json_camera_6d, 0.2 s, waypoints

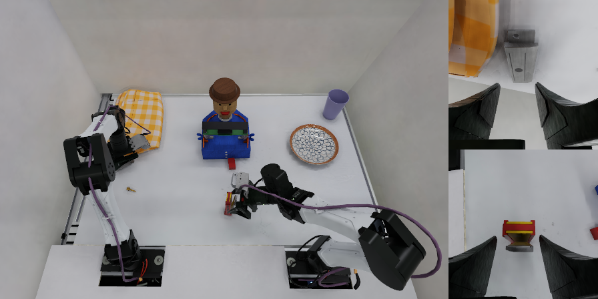R 27 176 876, -89 13 43, 13 -84 53, 63. L -441 53 1041, -16 58 80, 52 74 -43, 55. Camera 935, -2 -53 -85
{"right": {"position": [0.027, 0.176, 0.876], "rotation": [-0.431, -0.532, -0.729, 0.134, -0.837, 0.531], "gripper": 0.063}, "left": {"position": [-0.441, 0.053, 1.041], "rotation": [0.841, -0.339, 0.422, 0.516, 0.739, -0.434], "gripper": 0.055}}

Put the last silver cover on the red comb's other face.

{"right": {"position": [0.023, 0.178, 0.882], "rotation": [-0.436, -0.533, -0.725, 0.159, -0.839, 0.521], "gripper": 0.065}, "left": {"position": [-0.440, 0.066, 1.051], "rotation": [0.843, -0.328, 0.427, 0.515, 0.722, -0.461], "gripper": 0.054}}
